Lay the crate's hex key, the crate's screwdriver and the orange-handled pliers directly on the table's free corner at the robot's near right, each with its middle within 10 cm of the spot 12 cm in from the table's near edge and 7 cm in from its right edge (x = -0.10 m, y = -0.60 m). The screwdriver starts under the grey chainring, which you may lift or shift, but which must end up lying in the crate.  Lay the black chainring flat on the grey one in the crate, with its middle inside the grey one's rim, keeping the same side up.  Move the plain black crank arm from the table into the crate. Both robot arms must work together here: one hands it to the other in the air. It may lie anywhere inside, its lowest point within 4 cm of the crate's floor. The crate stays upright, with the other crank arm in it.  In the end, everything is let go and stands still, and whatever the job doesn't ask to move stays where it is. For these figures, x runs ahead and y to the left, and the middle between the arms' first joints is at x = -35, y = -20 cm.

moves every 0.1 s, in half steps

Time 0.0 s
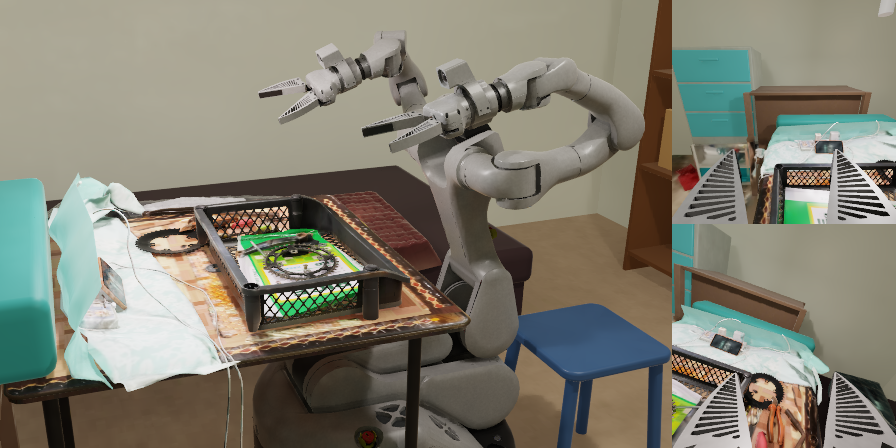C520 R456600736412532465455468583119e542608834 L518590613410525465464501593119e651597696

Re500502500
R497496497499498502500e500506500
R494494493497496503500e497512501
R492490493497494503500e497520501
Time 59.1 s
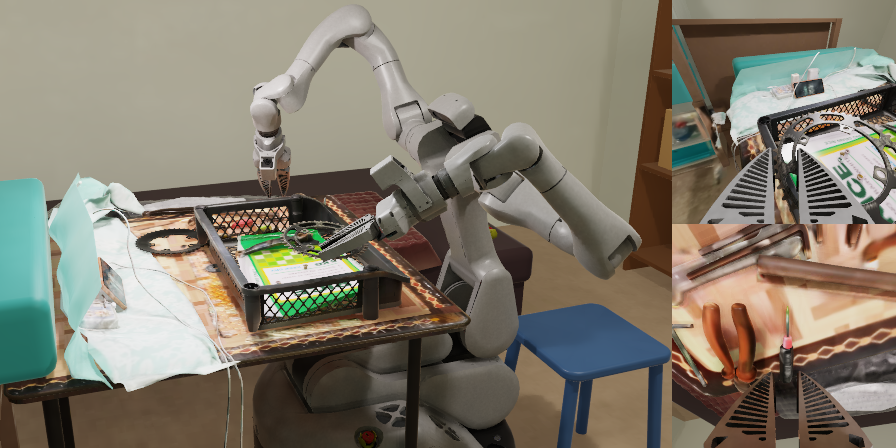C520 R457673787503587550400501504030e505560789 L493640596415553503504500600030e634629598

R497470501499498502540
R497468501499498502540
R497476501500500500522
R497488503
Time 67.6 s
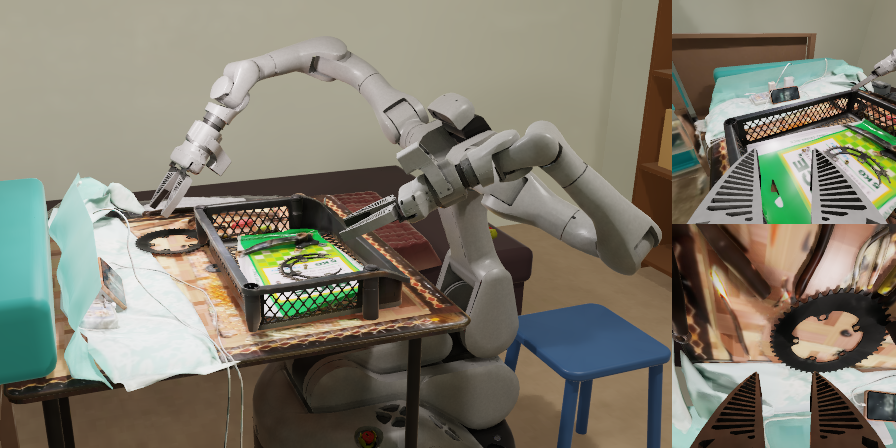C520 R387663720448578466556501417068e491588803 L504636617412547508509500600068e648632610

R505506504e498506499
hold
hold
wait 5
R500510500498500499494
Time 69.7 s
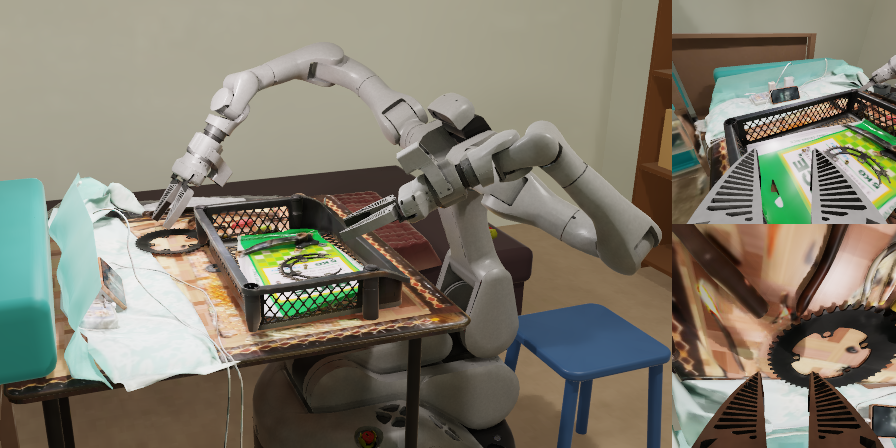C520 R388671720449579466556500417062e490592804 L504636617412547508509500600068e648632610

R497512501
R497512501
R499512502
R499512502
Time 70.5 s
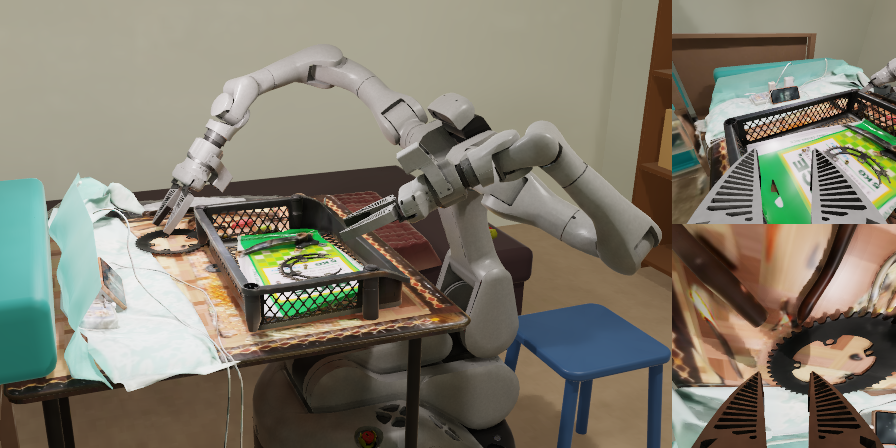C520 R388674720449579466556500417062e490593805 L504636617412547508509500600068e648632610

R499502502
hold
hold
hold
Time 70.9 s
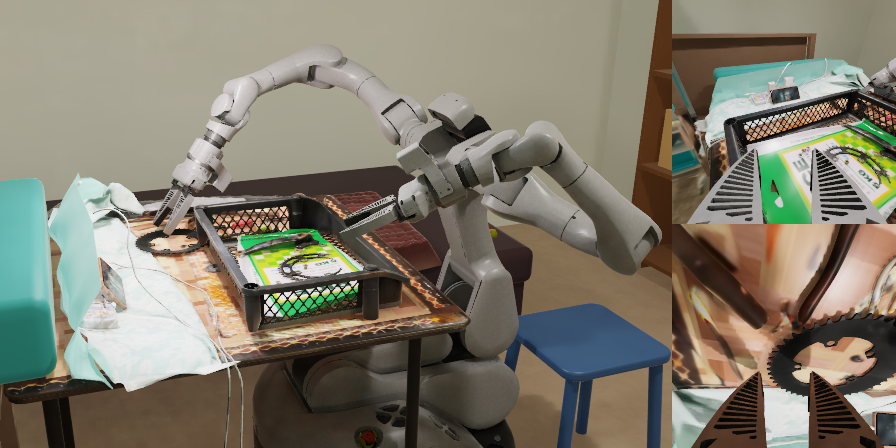C520 R388675721449579466556500417062e490593805 L504636617412547508509500600068e648632610

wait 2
R497506501
R497512501
R500514500
R503514499
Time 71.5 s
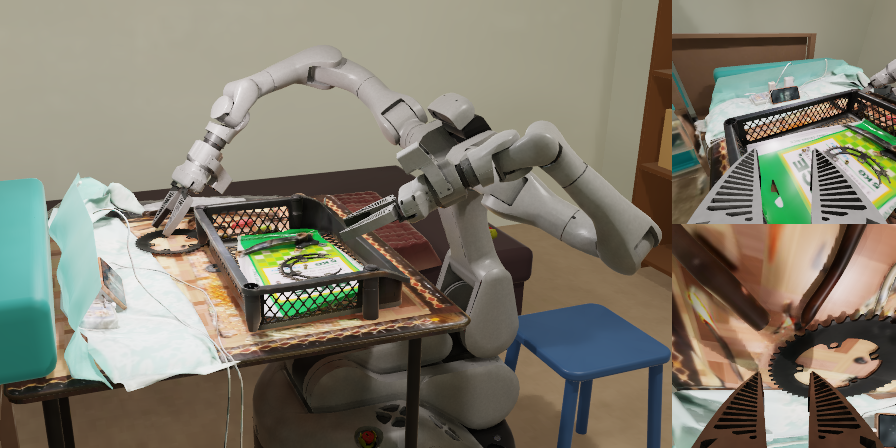C520 R387676721449579466556500417062e490594805 L504636617412547508509500600068e648632610

R502510501
R502508501
R502506501
R502506501
R500504500500502500493
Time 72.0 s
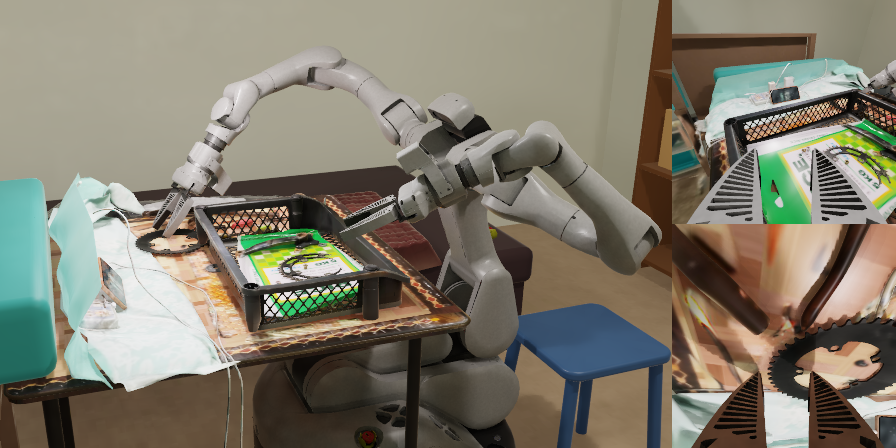C520 R387677721448579466556500417061e490594805 L504636617412547508509500600068e648632610

R500504500500502500493
R503502499500500500486
R503502499500500500486
R501500498500500500486
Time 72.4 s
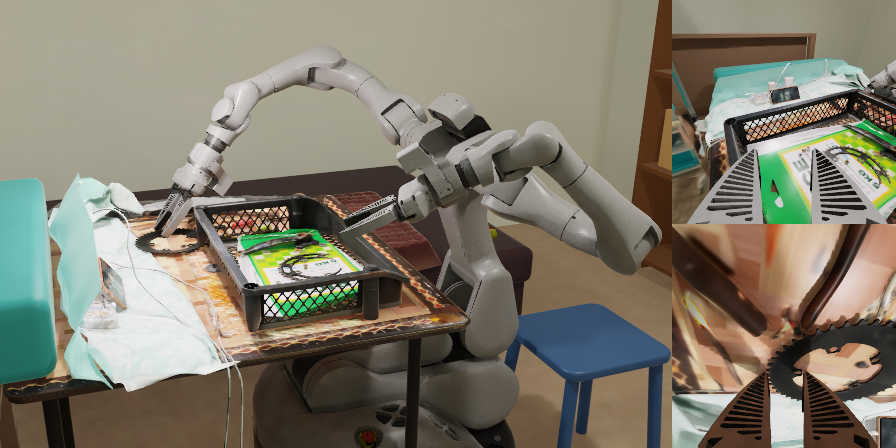C520 R387677721448579466555500417045e490594805 L504636617412547508509500600068e648632610

R500500500500500500486
R500500500500500500493
R500500500500500500493
R490494505500500500493
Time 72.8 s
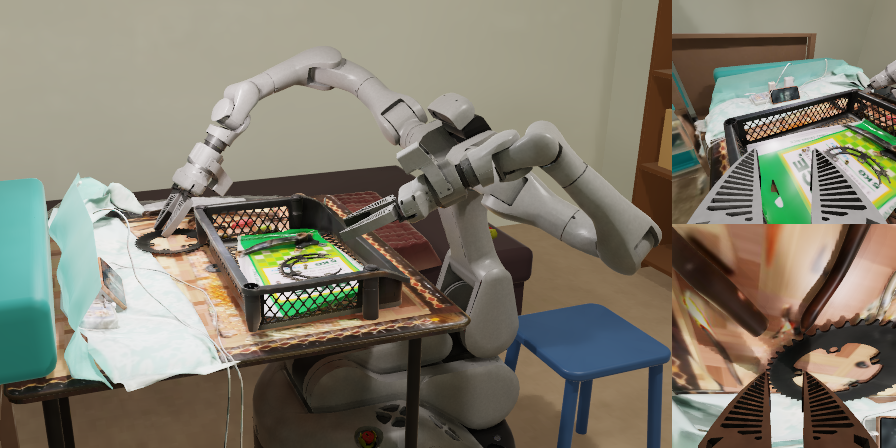C520 R387677721448579466555500417044e489594805 L504636617412547508509500600068e648632610

R480488508
R475486510
R482490504
R489484502
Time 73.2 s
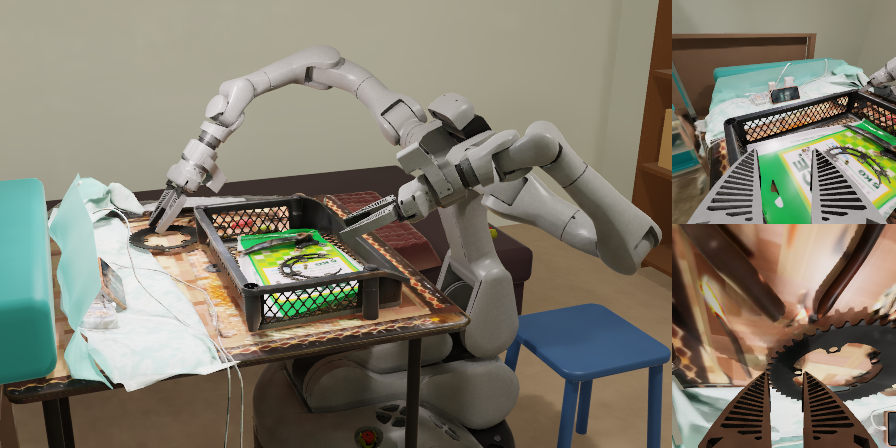C520 R383675723448579466555500416044e488593803 L504636617412547508509500600068e648632610

R491476501
R489468502
R487466501
R487466500
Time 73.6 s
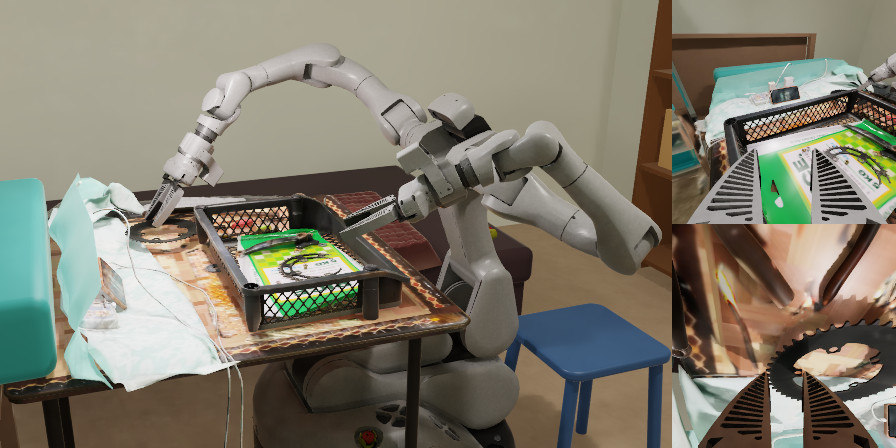C520 R381671724449579467555500416044e488592802 L504636617412547508509500600068e648632610

R492474499
R496472499
R499466497
R500460494
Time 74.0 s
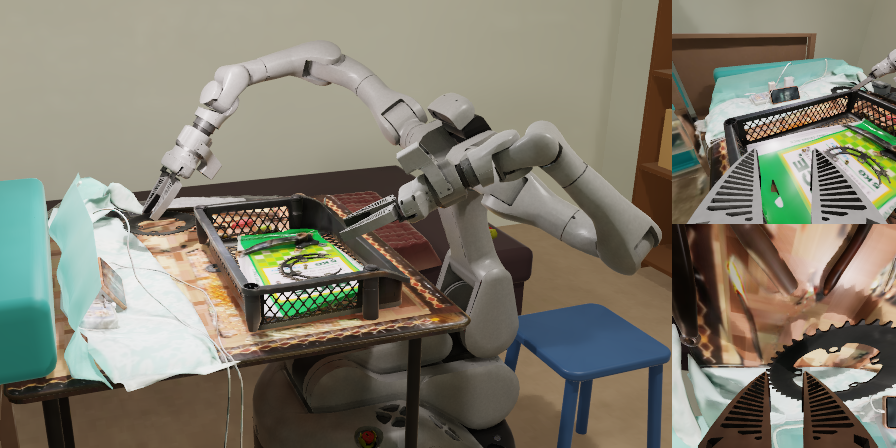C520 R380666724448579467555501416044e488590801 L504636617412547508509500600068e648632610

R500462494
R500462496
R501462496
R501462496
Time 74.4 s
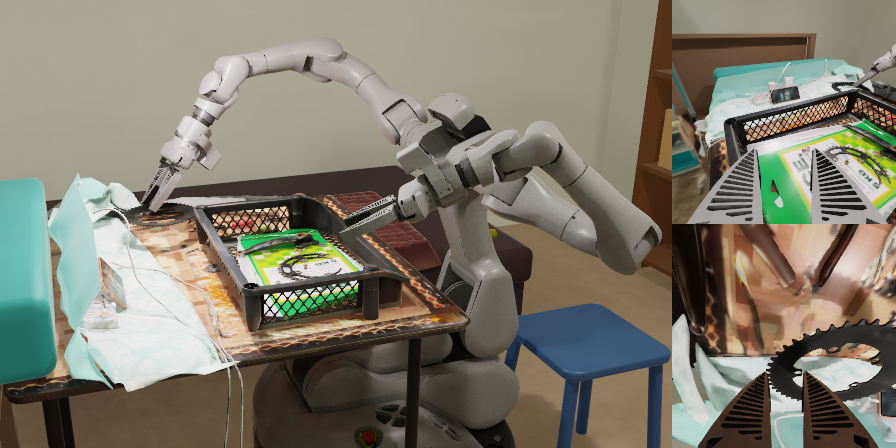C520 R380660724448579467555501416044e488587800 L504636617412547508509500600068e648632610

R502472494
R500472494
R501468496
R501462496
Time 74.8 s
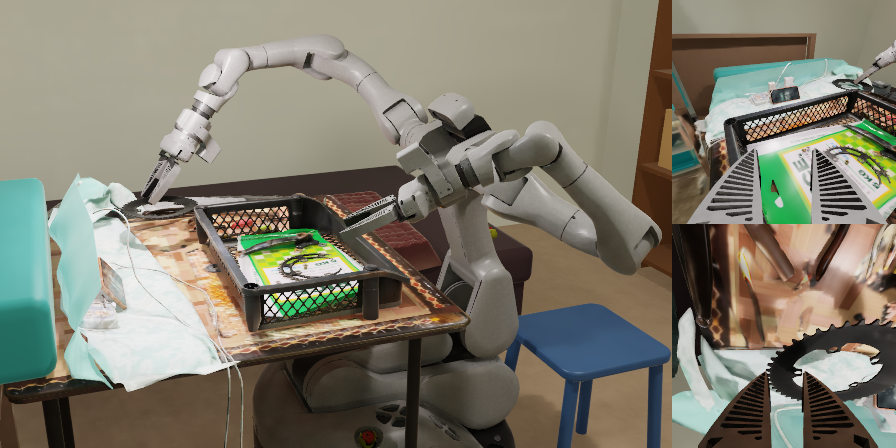C520 R380655724448579467555501416044e488585798 L504636617412547508509500600068e648632610

R502462494
R500462494
R500462496
R501462496
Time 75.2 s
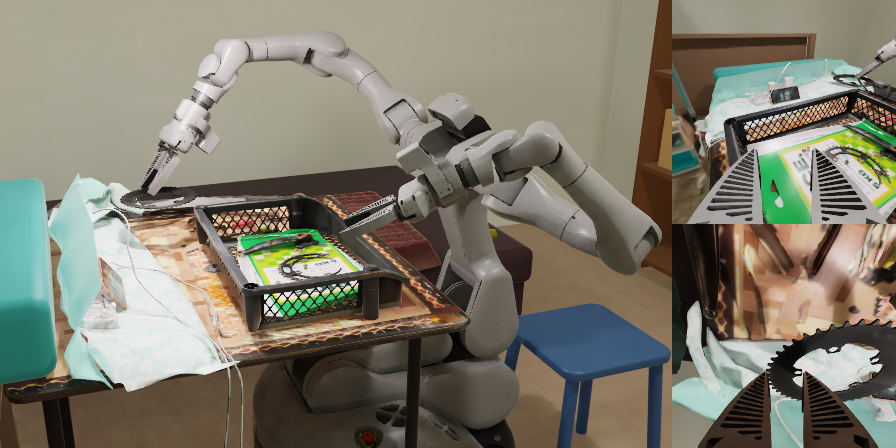C520 R380649724448579467555501416044e489583797 L504636617412547508509500600068e648632610

R502472494
R502484494
R502492494
R502492494
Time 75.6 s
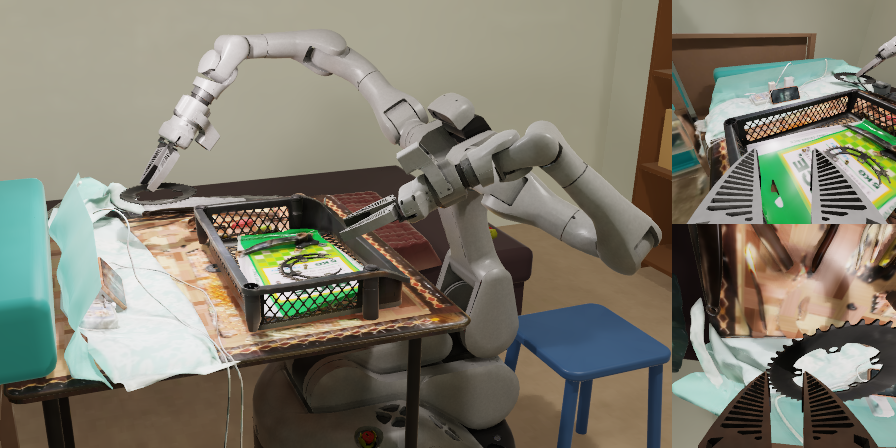C520 R380647724448579467555501416044e489582796 L504636617412547508509500600068e648632610

R502492494
R501496498
hold
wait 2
R505494487e501496496
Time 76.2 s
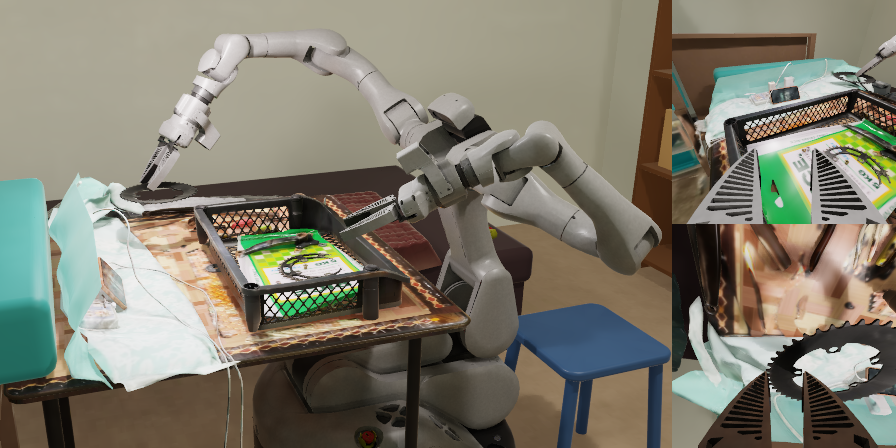C520 R380646723448579466555500417044e489581796 L504636617412547508509500600068e648632610

R519478447497492503490e505486493
R544458397493484508490e512474492
R572438350488478510490e517462487
R603430325486476510490e524452481
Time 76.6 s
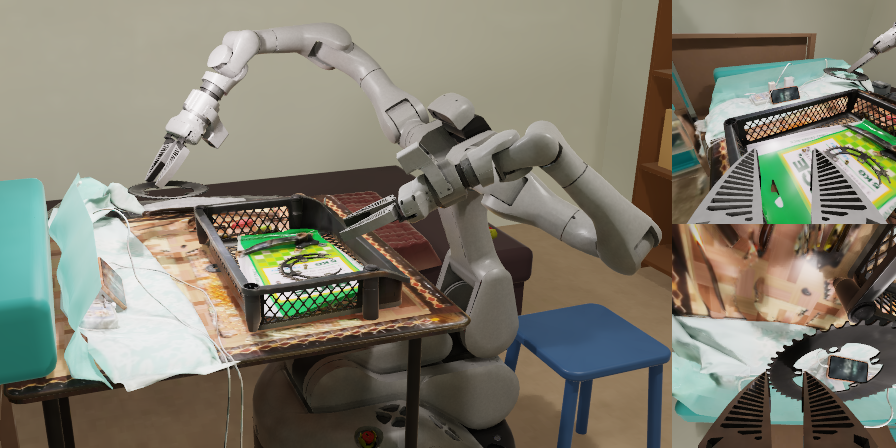C520 R392638700450574455564497423044e492576794 L504636617412547508509500600068e648632610

R637432314486474508490e532442478
R666444320489476507490e541438477
R683466344492480505490e549436476
R693496375496484500490e558436476
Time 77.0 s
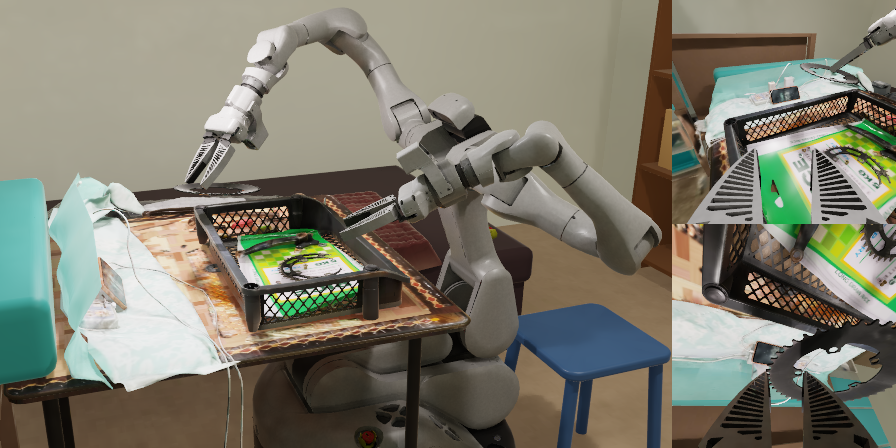C520 R427629665457569442575492435044e500564789 L504636617412547508509500600068e648632610

R693524411501490498490e562436476
R677550452505498498490e568442476
R651572494510504497490e570446479
R624584528514512497490e570454479
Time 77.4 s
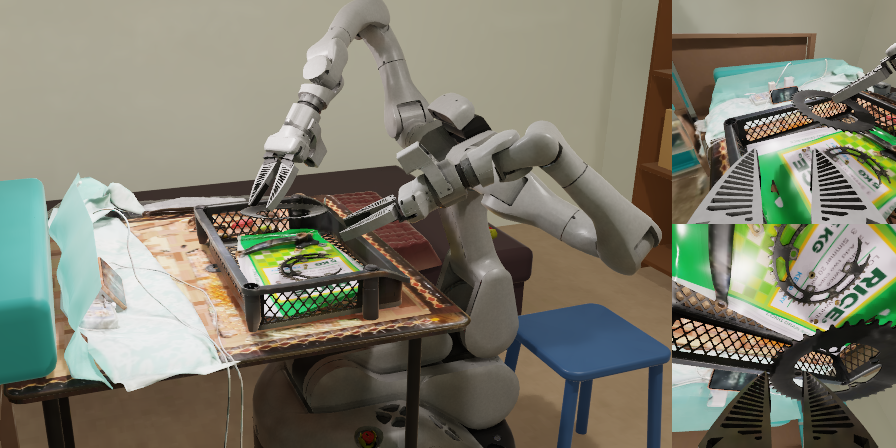C520 R461640657460573444575491435044e512553785 L504636617412547508509500600068e648632610

R593588555517516500490e565460479
R565584573518518502490e559468483
R543572575516518502490e552476487
R523554564512514502490e540484491
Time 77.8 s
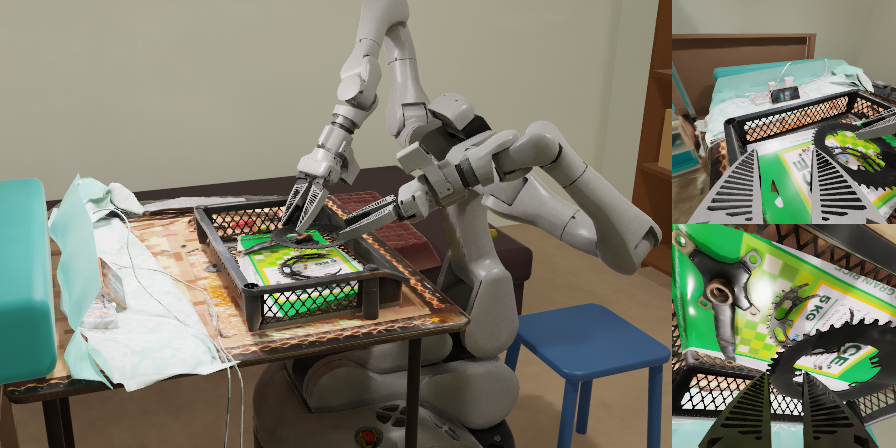C520 R474656670455578457567498426044e523548782 L504636617412547508509500600068e648632610

R510532542508510503490e524490494
R501512520504504501490e511496498
R498502506
R497500503
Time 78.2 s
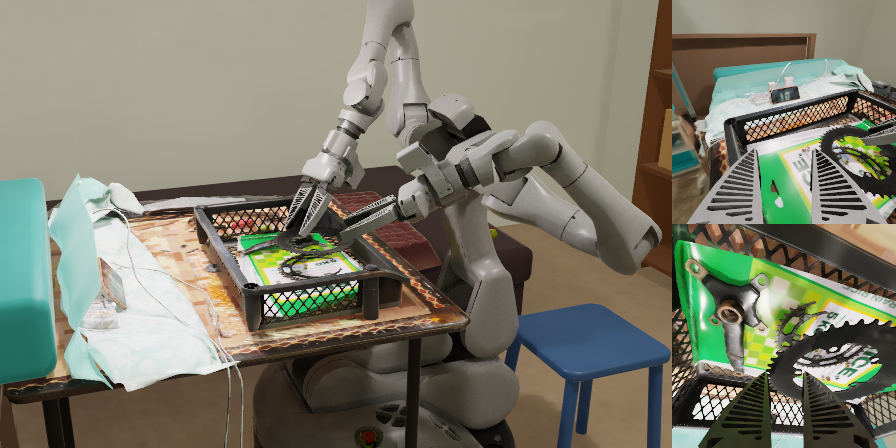C520 R476659674453579461565500424044e525546781 L504636617412547508509500600068e648632610

R497500503
R497500503
hold
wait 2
R500512500
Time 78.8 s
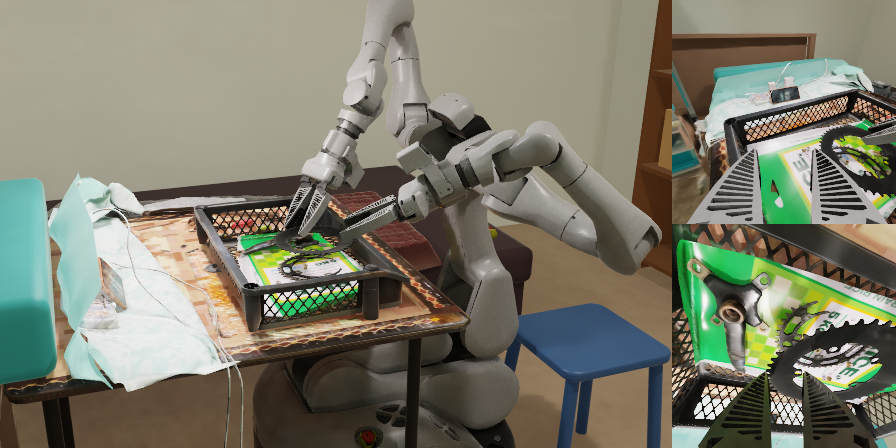C520 R475659674453579461565501424044e525546781 L504636617412547508509500600068e648632610

R500524500
R500532500
R500532500
R500530500
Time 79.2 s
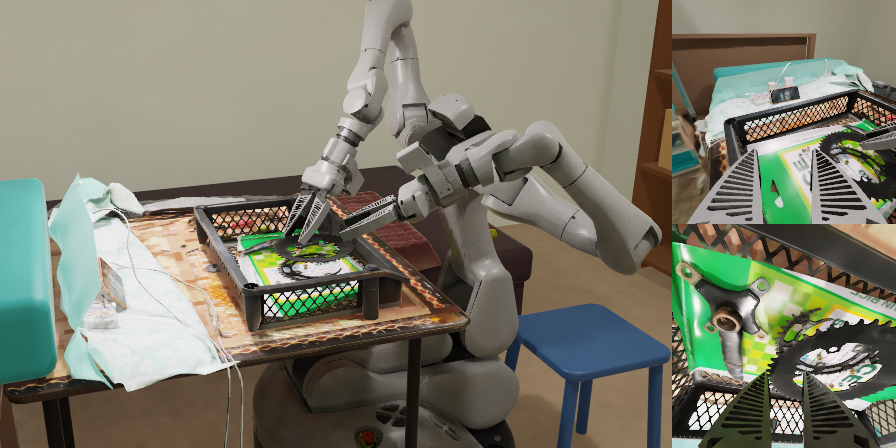C520 R475664674453579461565501424044e524546778 L504636617412547508509500600068e648632610

R500532500
R502532501
R502530501
R502524501
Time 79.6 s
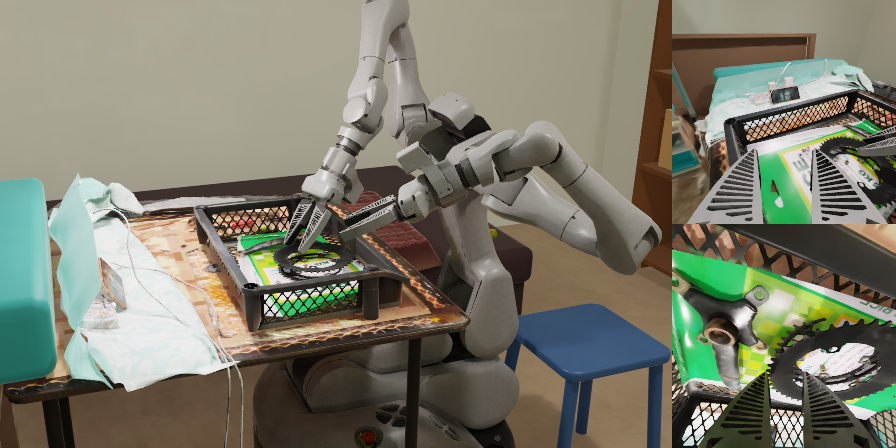C520 R475669674453579461565501424044e522546774 L504636617412547508509500600068e648632610

R502518501
R501516498
R501514498
R503510499500500500516
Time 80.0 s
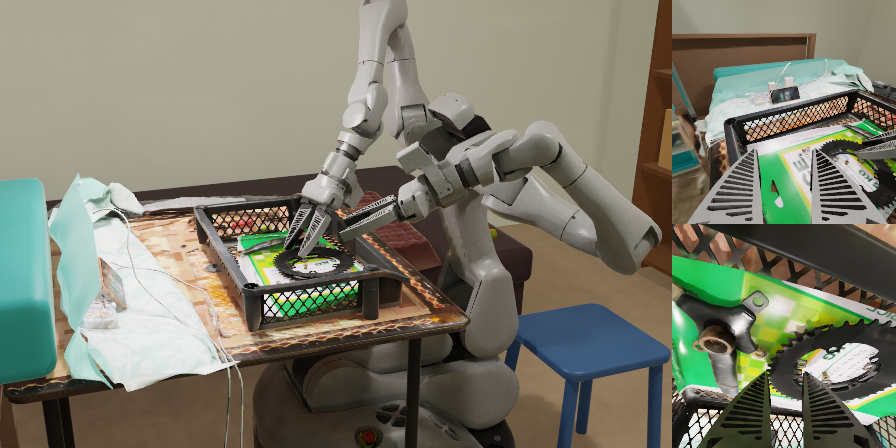C520 R475672675453579461565501424045e520546772 L504636617412547508509500600068e648632610

R503504499500500500516
R501502498500500500512
hold
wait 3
R500488500
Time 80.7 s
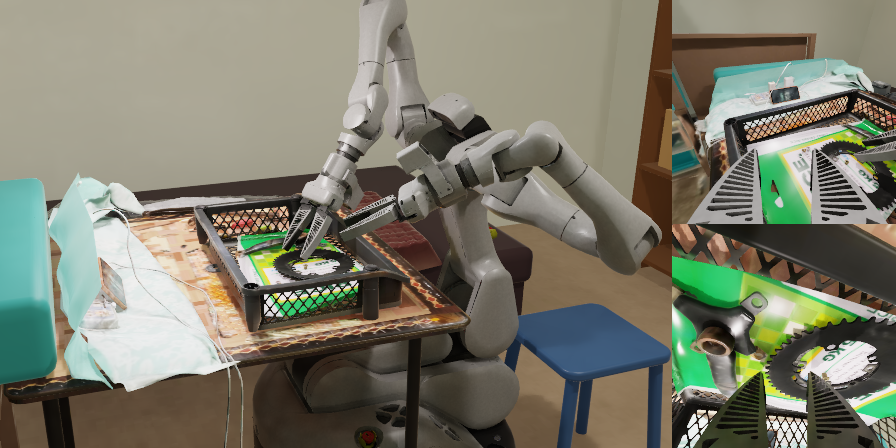C520 R475672674453579461565501424057e520546772 L504636617412547508509500600068e648632610

R500476500
R500468500
R500470500
R500470500500500500512
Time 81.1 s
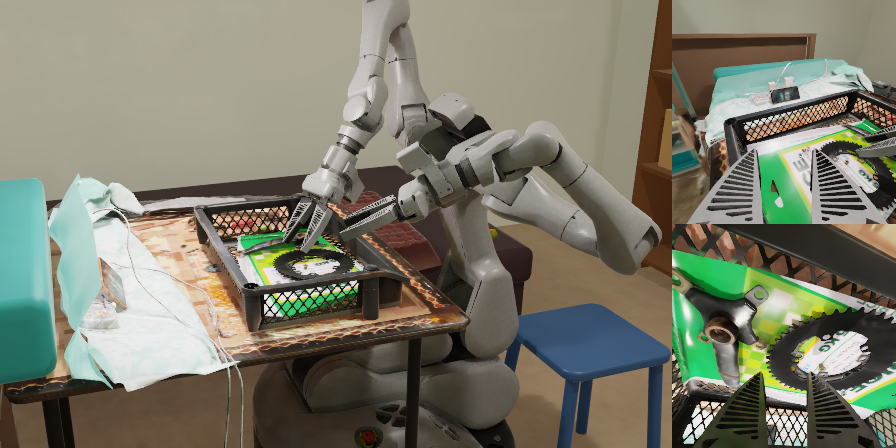C520 R475667674453579461565501424060e522546775 L504636617412547508509500600068e648632610

R500468500500500500512
R498476499499502502507
R497488501
R497496501
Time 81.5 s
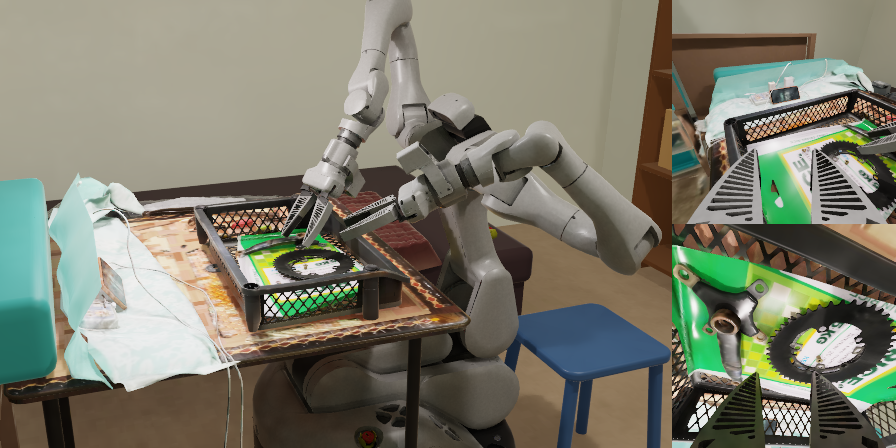C520 R475664674453579461564501424068e524546777 L504636617412547508509500600068e648632610

hold
hold
R497494497498500499500e497504508
R488478485496498499500e488508515
R473456469492494497500e474516525
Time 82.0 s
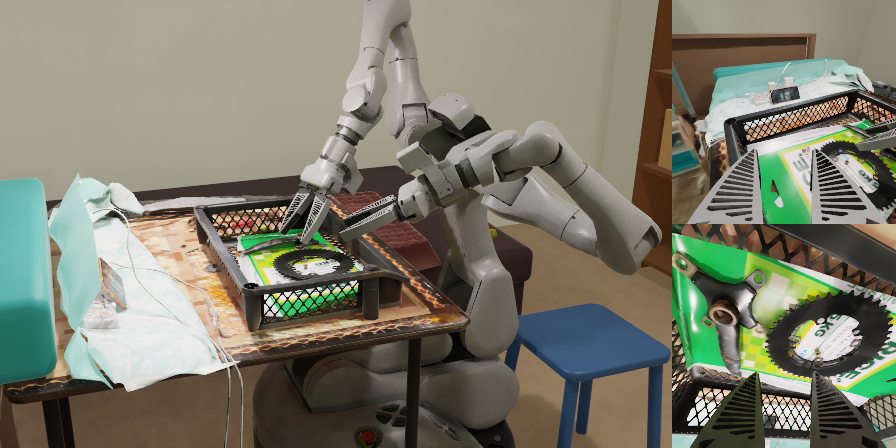C520 R474661672453578459565499424068e522547779 L504636617412547508509500600068e648632610

R454438462491494497500e460524532
R433424469489496496500e451534540
R402416487489498496500e442544547
R374416518491502497500e439554550
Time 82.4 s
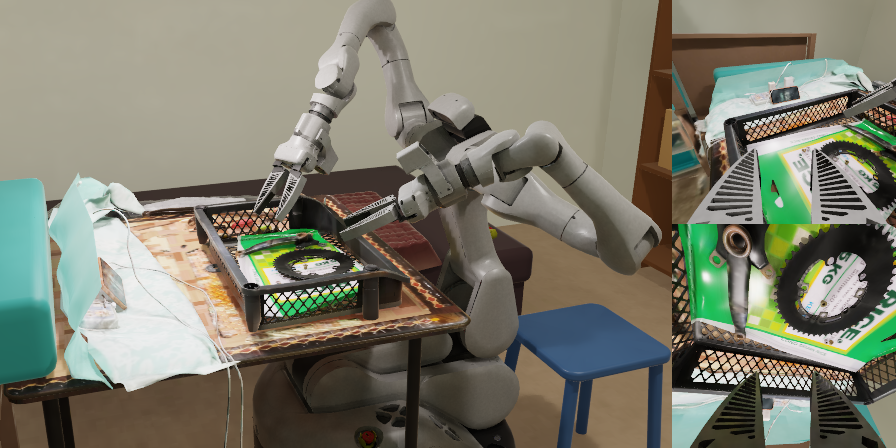C520 R457645668455576452568494427068e513554787 L504636617412547508509500600068e648632610

R348428555495508496500e440562553
R327450600500516496500e440570553
R318482648503522492500e446578553
R323518691506528489500e455582554
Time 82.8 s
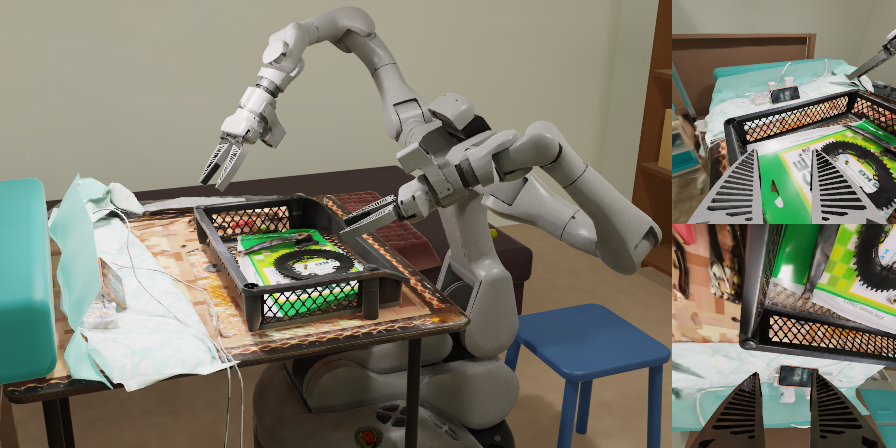C520 R422636691451577458558493419068e503567797 L504636617412547508509500600068e648632610

R342552725511532487500e462584550
R375580742515534482500e471582545
R412598745516534478500e475578538
R449606731515530476500e484570532
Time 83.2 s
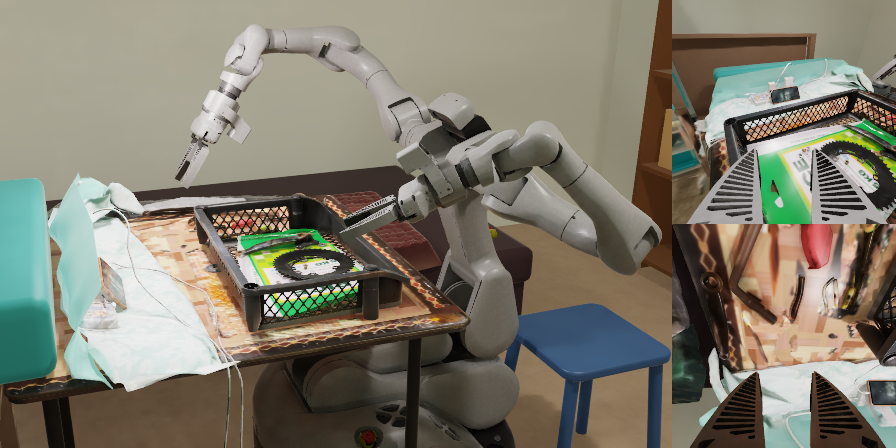C520 R398650738453586478538497408068e497582806 L504636617412547508509500600068e648632610

R480600699513526477500e490560526
R500580649509520480500e495544519
R507552592507512488500e498528512
R504526540504506495500e500512506
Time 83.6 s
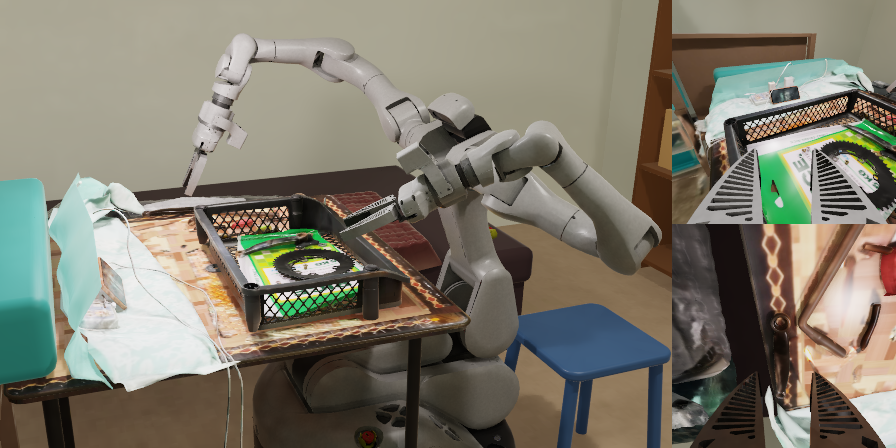C520 R397662763460591489527500404068e496590809 L504636617412547508509500600068e648632610

R503510514
R503504503
R502504501
R501504503
R501504503
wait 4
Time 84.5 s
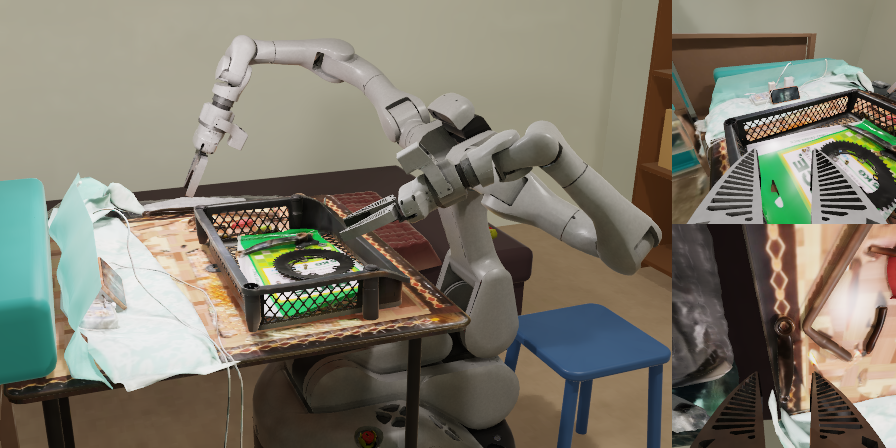C520 R397664764461591489526500403068e496591810 L504636617412547508509500600068e648632610

R500512500500500500476
R500524500498500499476
R499530502498500499489
R500530500
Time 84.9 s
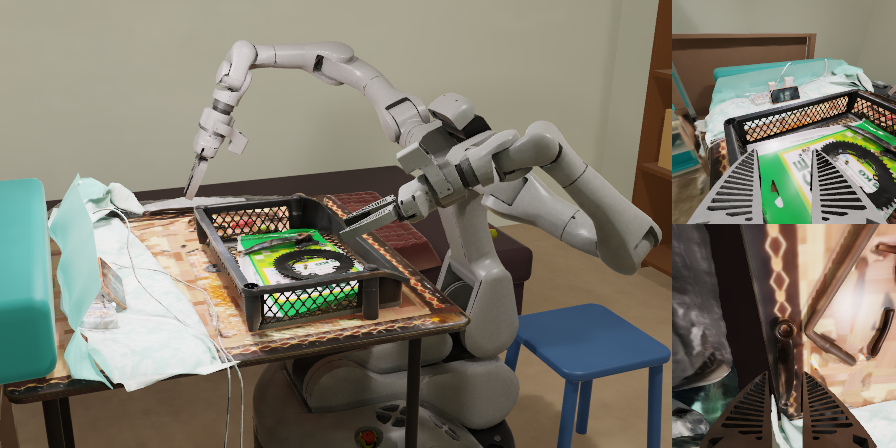C520 R397667765461591489526499403042e496593811 L504636617412547508509500600068e648632610

R501530498
R501532498
R501532498
R501530498
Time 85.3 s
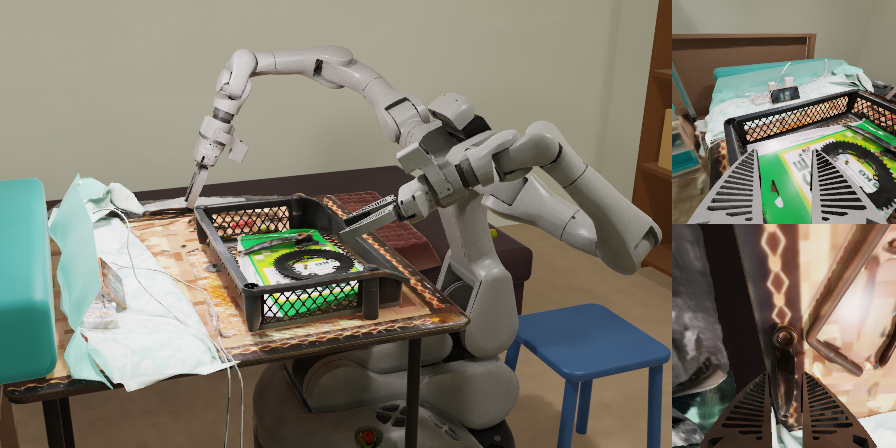C520 R397673764461591489526499403042e496595812 L504636617412547508509500600068e648632610

R501522498
R502518501
R499514502
R499512502
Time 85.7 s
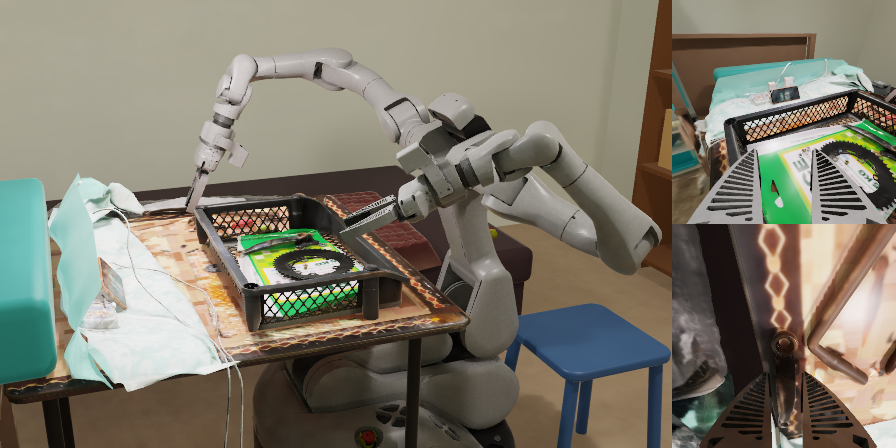C520 R397676764461591488526499403042e497597813 L504636617412547508509500600068e648632610

R500508500
R500506500
R500504500
hold
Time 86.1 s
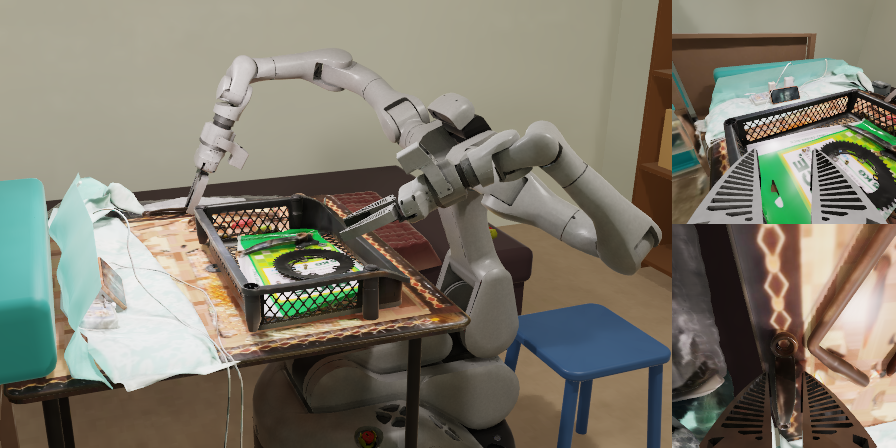C520 R397677764461591488526499403042e497597813 L504636617412547508509500600068e648632610

R500502500500498500460
R500502500500498500460
R501502498500500500476
R502502501501500498476
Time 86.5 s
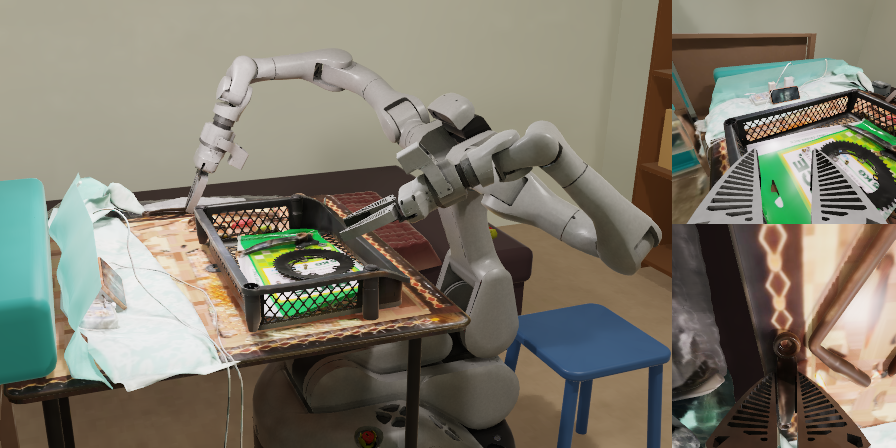C520 R397677764460591488526499404025e497597813 L504636617412547508509500600068e648632610

R503502499501500498476
R502494501
R503486499
R502476501
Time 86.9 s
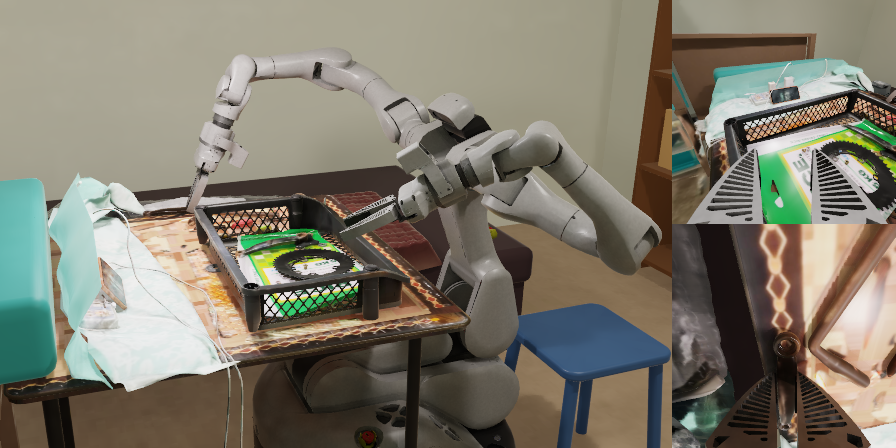C520 R398676765462592489526499403025e496596812 L504636617412547508509500600068e648632610

R499466497
R497460497
R496460499
R496460499
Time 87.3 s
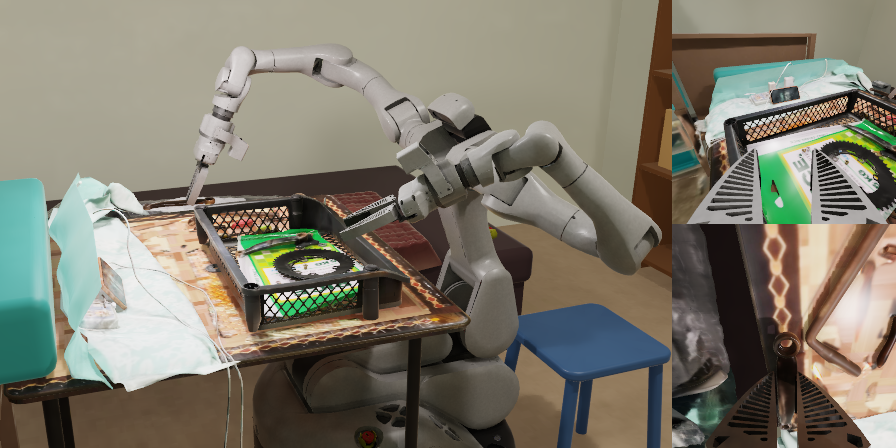C520 R398671765462592489526499403025e496594811 L504636617412547508509500600068e648632610

R496460499
R497472497
R497484497
R498490495
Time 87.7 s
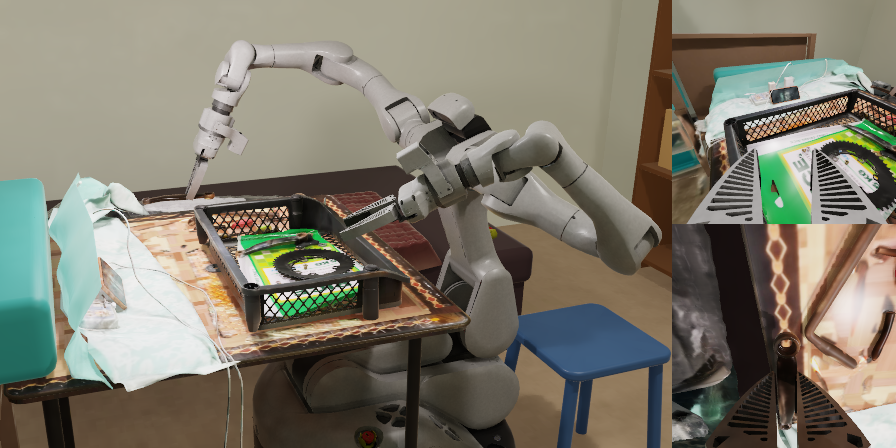C520 R398667765462592489526500403025e496592810 L504636617412547508509500600068e648632610

R497490497
R498492495
R500492496
R499494497
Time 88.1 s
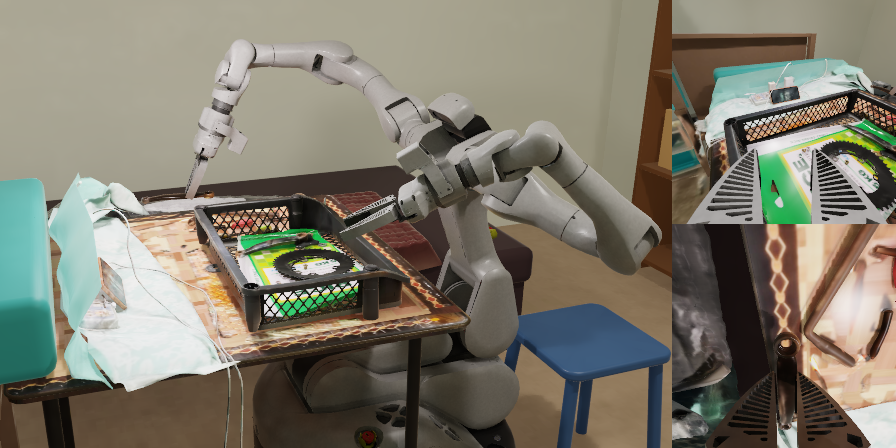C520 R398667765462592489526499403025e496592810 L504636617412547508509500600068e648632610

R498496499
hold
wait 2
R498498495499498502490e501502503
R491490484500494506490e500500500
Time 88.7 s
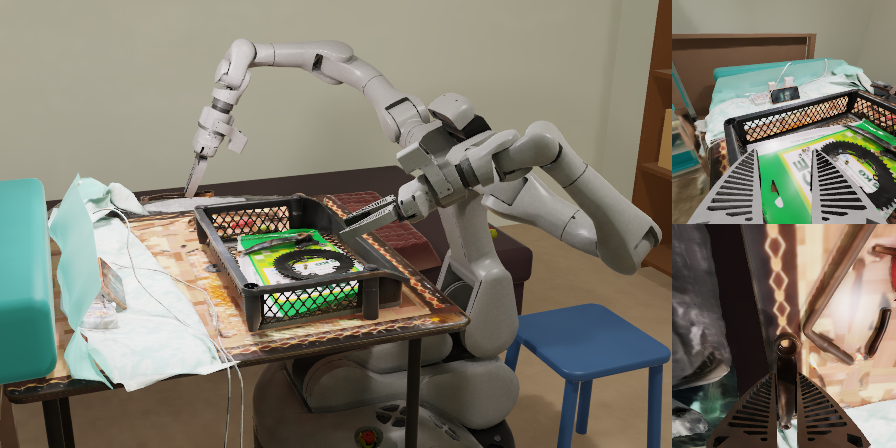C520 R397666764461591488527500404025e496591810 L504636617412547508509500600068e648632610

R482480463500488511490e499498497
R472468443500482517490e496494494
R469460422501474520490e495490492
R469448404502468524490e493488489
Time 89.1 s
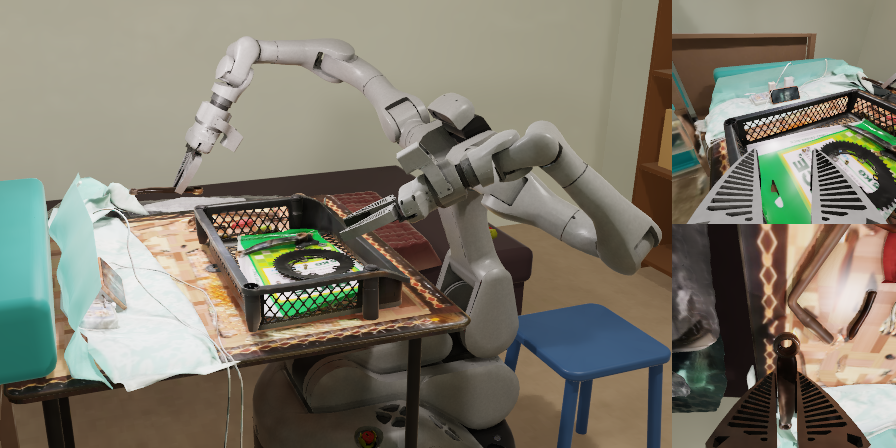C520 R392658751452586482541505409025e495590809 L504636617412547508509500600068e648632610

R474438384502462529490e494486487
R484428364503454531490e496486488
R499416346505448534490e495482485
R518414334506442536490e495482485
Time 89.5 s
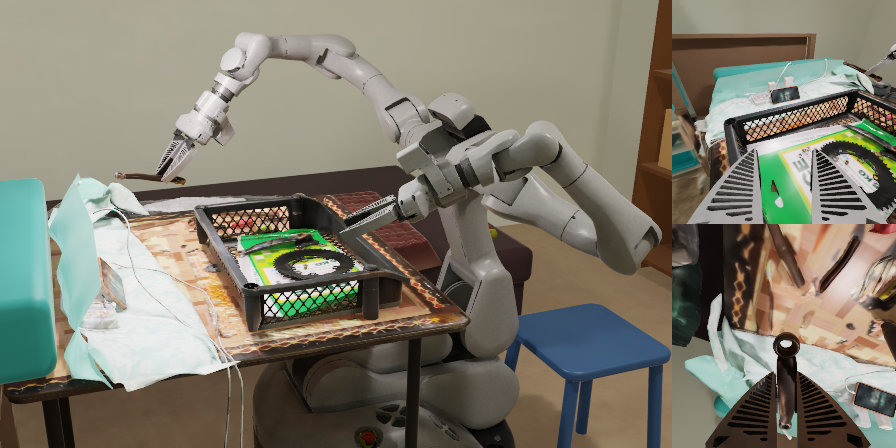C520 R389641723441574466567520428025e494587806 L504636617412547508509500600068e648632610

R545416327508438537490e495484485
R573416320511434538490e495482483
R598428327514430537490e494482481
R622440336518428537490e496482482
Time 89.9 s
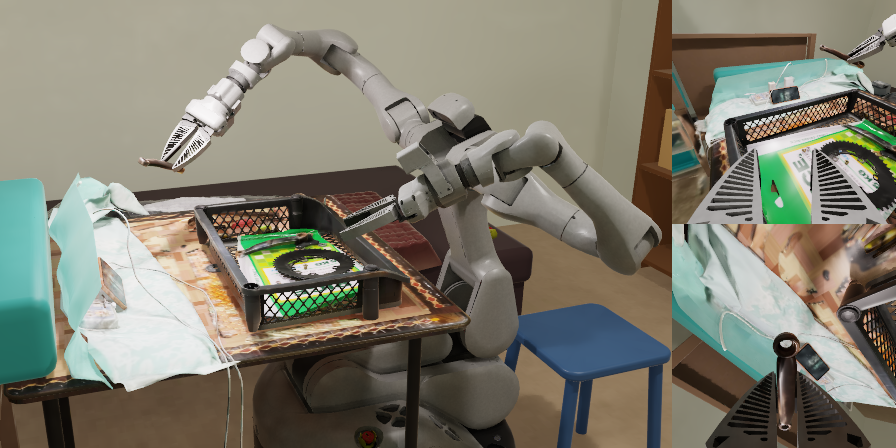C520 R405623687445562444583546468025e493583803 L504636617412547508509500600068e648632610

R639454355521430535490e494480481
R648472375525432535490e496482482
R650490400528436534490e496482482
R645506423529440532490e497484484
